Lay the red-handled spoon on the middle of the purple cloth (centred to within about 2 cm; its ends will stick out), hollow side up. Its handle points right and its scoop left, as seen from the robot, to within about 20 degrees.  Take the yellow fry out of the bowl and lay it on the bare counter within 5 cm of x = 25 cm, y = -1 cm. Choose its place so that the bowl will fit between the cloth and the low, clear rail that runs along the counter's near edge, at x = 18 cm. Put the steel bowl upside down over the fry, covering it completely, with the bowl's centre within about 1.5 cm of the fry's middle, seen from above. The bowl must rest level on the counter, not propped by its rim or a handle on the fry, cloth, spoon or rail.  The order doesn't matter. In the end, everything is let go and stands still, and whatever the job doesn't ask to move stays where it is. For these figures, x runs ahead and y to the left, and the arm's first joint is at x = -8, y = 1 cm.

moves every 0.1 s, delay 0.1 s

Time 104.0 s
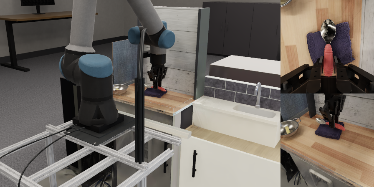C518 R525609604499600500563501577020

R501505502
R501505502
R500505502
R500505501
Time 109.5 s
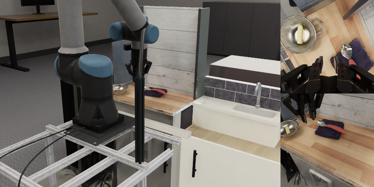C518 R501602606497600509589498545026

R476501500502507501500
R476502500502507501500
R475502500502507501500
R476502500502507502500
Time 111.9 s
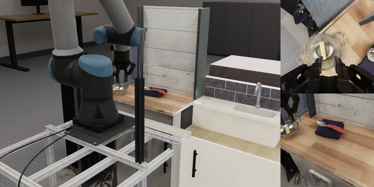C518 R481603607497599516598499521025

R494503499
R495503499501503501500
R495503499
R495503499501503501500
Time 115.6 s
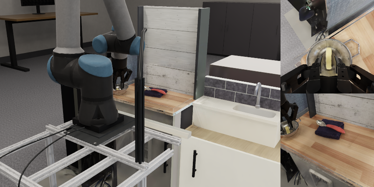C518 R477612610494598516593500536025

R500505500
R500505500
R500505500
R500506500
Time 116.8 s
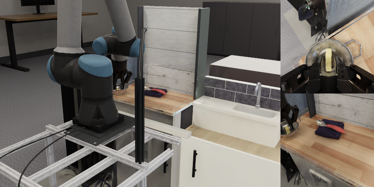C518 R477614610494598516593500536025

hold
hold
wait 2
R500500500500500500474
R500500500500500500474
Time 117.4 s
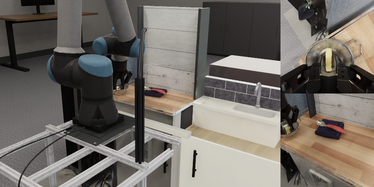C518 R477615610493599516593500536025

R500500500500500500474
hold
R500500500500500500482
R500500500500500500487
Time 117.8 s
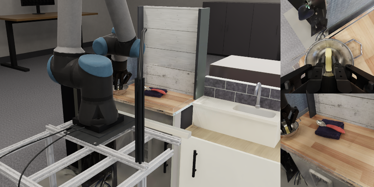C518 R477615610494599516593500536013

R500500500500500500487
R500500500500500500487
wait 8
R507481495
R514462489
R518462486
R520467485
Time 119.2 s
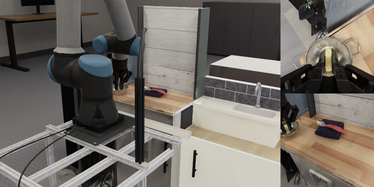C518 R478612608493599515593501536013

R521477485
R520485486
R520489486
R520492485
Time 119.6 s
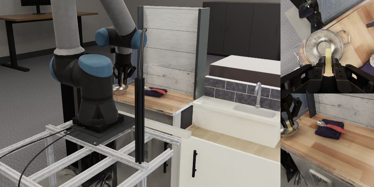C518 R483605605493599515593501536013

R520493485
R517494487
R517495487
R517496487
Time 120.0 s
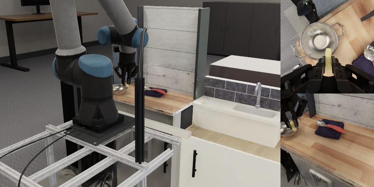C518 R487604602493599515593501536013

R518497486
R519498485
R519498485
R519498484
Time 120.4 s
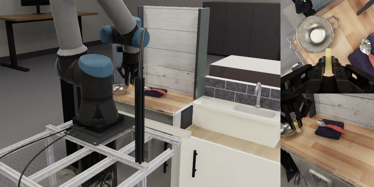C518 R491603598493599515593501536013

R519498484
R517498486
R517499486
R517500486
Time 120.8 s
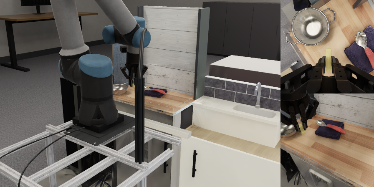C518 R496603595493599515593501536013

R518500486
R519500485
R519500485
R520500485
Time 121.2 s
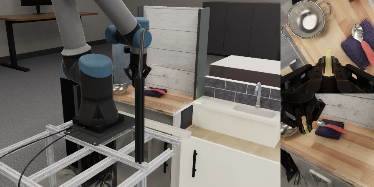C518 R500603591493599516593501536013

R520500484
R517500486
R517502486
R517503487
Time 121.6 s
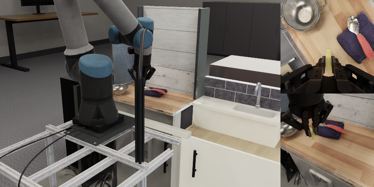C518 R505603588493599516593501536013

R517504486
R518505486
R519505485
R518505486
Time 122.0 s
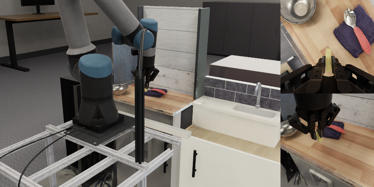C518 R509604584493599516593501536013

R518505486
R516505487
R512504490
R510506492
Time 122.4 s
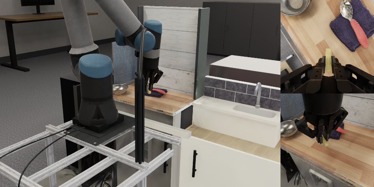C518 R513605581493599516593501536013

R508508494
R507510496
R506511496
R505511497
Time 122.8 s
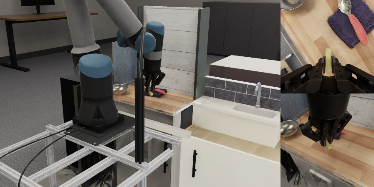C518 R515607579493599516593501536013

R504510497
R504509497
R504508497
R504507497
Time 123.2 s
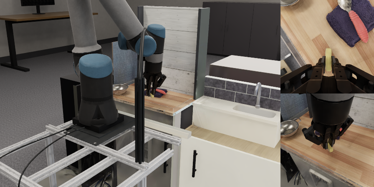C518 R516609579493599516593501536013

R503507498
R503506498
R503505498
R502504499
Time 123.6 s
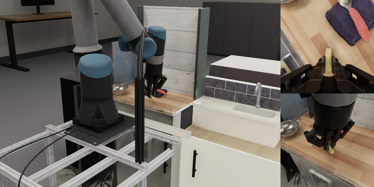C518 R517611578493599516593501536013

R502504499
R501504499
R501504500
R501504500
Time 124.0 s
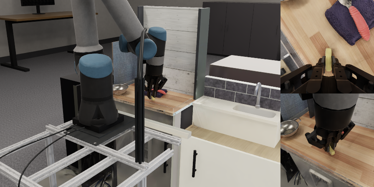C518 R517612578493599516593501536013

R501504500
R501504500
R501504500
R500504500
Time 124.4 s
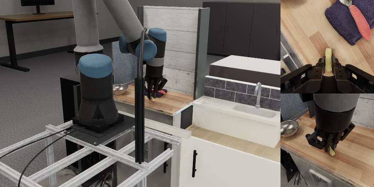C518 R517613578493599516593501536013

R500504500
R500504500
R500504500
R501503500
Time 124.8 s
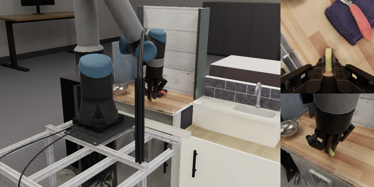C518 R517614578493599516593501536013

R501502500
hold
hold
hold
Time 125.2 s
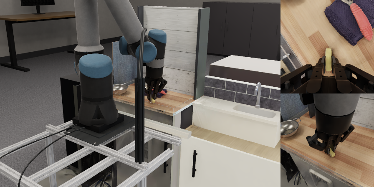C518 R517615578493599516593501536013

hold
R500500500501500500514
R500500500501500500514
R500500500500500500514
R500500500500500500514
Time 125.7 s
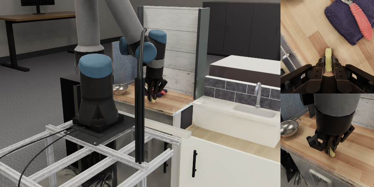C518 R517615578493598516593500536013

R500499500500500500513
hold
hold
hold
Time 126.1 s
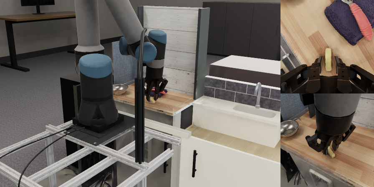C518 R517615578493598516593500536026

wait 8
R496482501500497497500
R493463502501494495500
R487462504501492493492
R483467505501491493492
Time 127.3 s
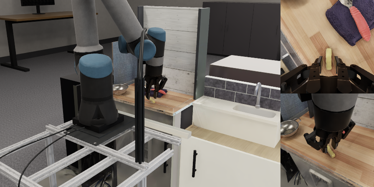C518 R517611578495599516593499538026

R480476506501491493492
R478484506501492493490
R477488506501492494500
R476491506501492494500
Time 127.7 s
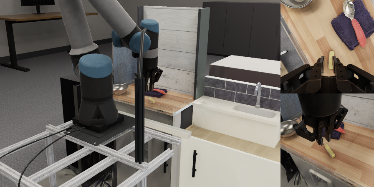C518 R513604580500598517589492544018

R478492505501492495500
R477495505500493495500
R477497505500494496500
R476498505500494496500
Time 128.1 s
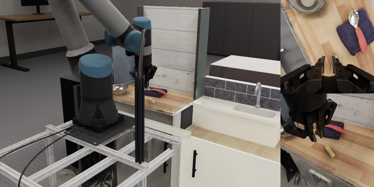C518 R508602581503598518586488550016

R475499506500495496500
R475499506501495496500
R475499506501495496500
R475500506501495497500
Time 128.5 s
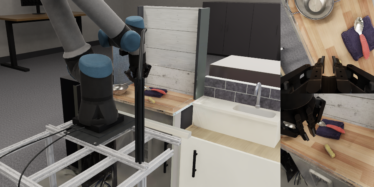C518 R502601583506598519583485553016

R475500506501495497500
R481500505500496498500
R480500505500497497500
R480501505500497497500
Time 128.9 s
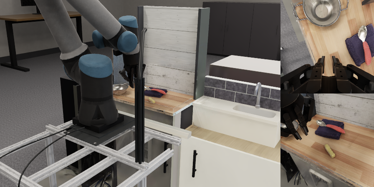C518 R497601584508598520581482556016

R478501505500497497500
R477502505500496497500
R476502506500496497500
R475502506500496497500
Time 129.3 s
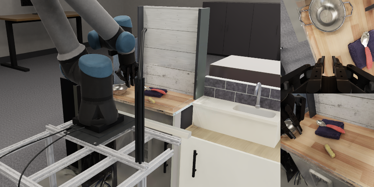C518 R492601586510597520578480559016

R475501506501496497500
R475502506501496497500
R481502504500497498500
R481502504500497498500
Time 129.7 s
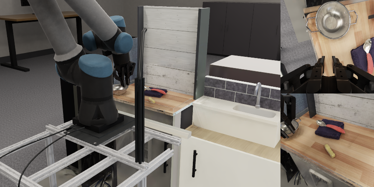C518 R487600587512597521576477561016

R480503504500497498500
R478503504500496497500
R476503505500496497500
R476504505500496497500
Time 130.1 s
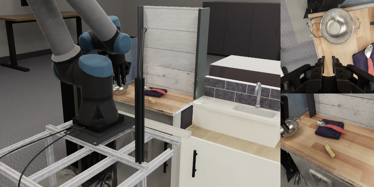C518 R482600589513597522574475563016

R476504505500496497500
R477504505500496497500
R478504505500496497500
R480503504500497498500
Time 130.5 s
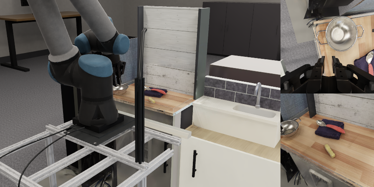C518 R477601590515596523571473566016

R482504503500497498500
R484504503500496498500
R486504503500496497500
R487504502500496497500
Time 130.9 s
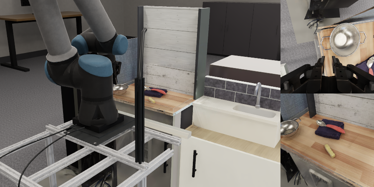C518 R472601591516596524568472567016

R488504502500496497500
R489505501500497497500
R490505501500497498500
R491504501500497498500
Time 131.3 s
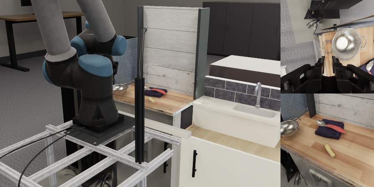C518 R470602592518595525565469570016

R491504500500497498500
R492504500
R493504500
R494504500500498499500
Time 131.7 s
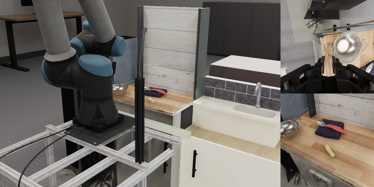C518 R468602593519595526563468571016

R494503500
R495503499
R495503499500499499500
R495503499
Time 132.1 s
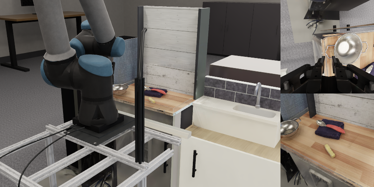C518 R467602593520594526562467572016

R495503499499499499500
R495503499499498499500
R495503499
R495503500500498498500
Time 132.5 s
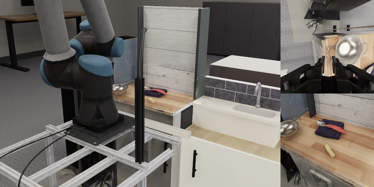C518 R465603593520594526561467572016

R496502501
R496502501
R496502500
R497502500
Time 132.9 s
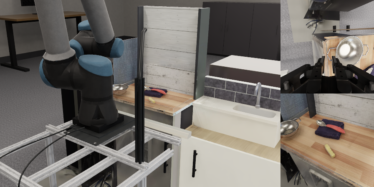C518 R464603593521594527559466573016

R498502499
R499502499
hold
hold
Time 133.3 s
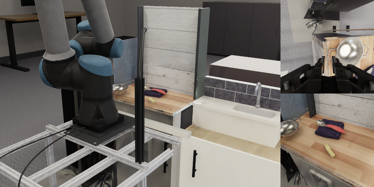C518 R464603594521594527559466573016

hold
hold
hold
hold
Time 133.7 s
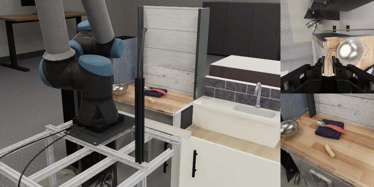C518 R464603594521594527559466573016

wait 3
R501503501500500500509
R501506502500500500509
R501508502500500500509
R502510502500500500509
R502510502500500500505
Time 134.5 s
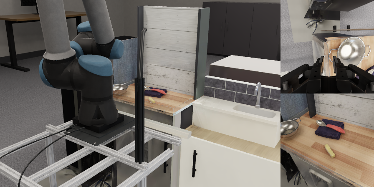C518 R464605594521594527559466573023

R502510502
R502509502
R501508501
R501507501
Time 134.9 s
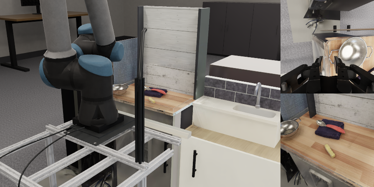C518 R464607594521594527559466573025

R501506501
R501506501
R501505502
R501505502
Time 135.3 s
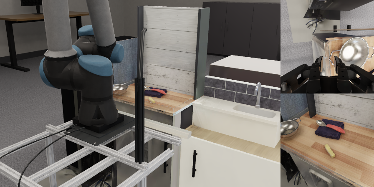C518 R465609594521594527559466573025

R501504502
R501504502
R502504501
R502504501
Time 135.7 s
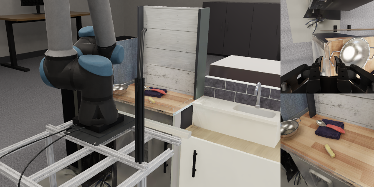C518 R465610594521594527559466573025

R502504501
R501504501
R501504501
R501504502
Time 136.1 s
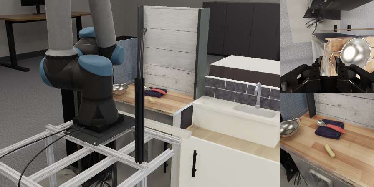C518 R465611595521594527559466573025

R501504502
R501503502
R501502501
hold
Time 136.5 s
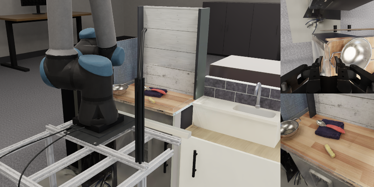C518 R465612595521594526559466573025

hold
hold
hold
hold
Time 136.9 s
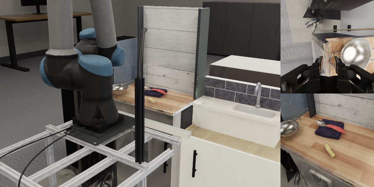C518 R465612595521594527559466573025

hold
R500500500500500500474
R500500500500500500474
R500500500500500500474
hold
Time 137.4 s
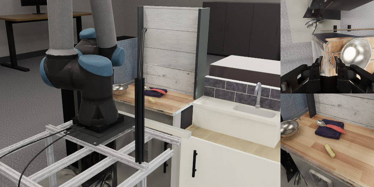C518 R465612595521594527559466573022

R500500500500500500482
R500500500500500500491
R500500500500500500491
R500500500500500500491
